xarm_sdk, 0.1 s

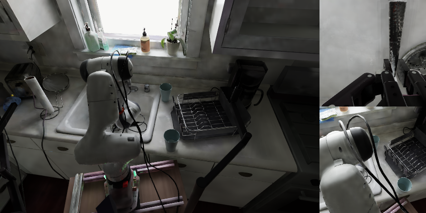R 461 -27 48, 16 -1 -99, 3 100 0, 16. Camera -383 -137 1094, 69 -12 -72, -17 -98 0
arm.set_servo_cartesian([460.5, -26.9, 48.3, -179.8, 9.2, 178.3])
arm.set_gripper_position(158)

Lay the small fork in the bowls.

arm.set_servo_cartesian([453.0, -30.8, 65.4, -179.6, 9.3, 178.5])
arm.set_gripper_position(0)
